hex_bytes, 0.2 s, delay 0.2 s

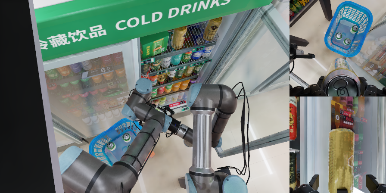R 50 1283 352, -85 0 53, -53 1 -85, 88. L -4 1244 384, 0 100 -1, -85 0 52, 67. Camera 1302, 0 94 34, 100 0 0

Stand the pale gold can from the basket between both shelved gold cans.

8048049518008008000008008008008008008007CC
